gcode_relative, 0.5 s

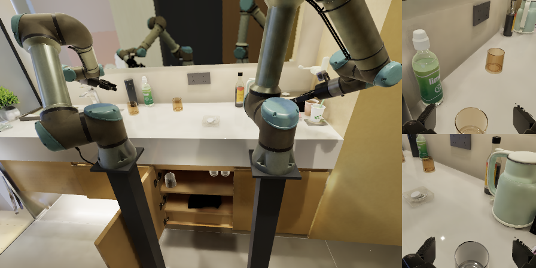R 393 -485 200, 61 61 -50, 71 -71 0, 87. L 626 618 211, 44 -75 -50, -86 -50 0, 88. Camera -611 -147 574, 86 14 -50, 13 -99 -6

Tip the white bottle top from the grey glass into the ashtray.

T1 G91 G1 X-0.3 Y-0.1 Z0.0 A0.2 B0.1 C0.0 S87.6
T2 G91 G1 X0.0 Y0.0 Z0.0 A0.0 B0.0 C0.0 S87.4
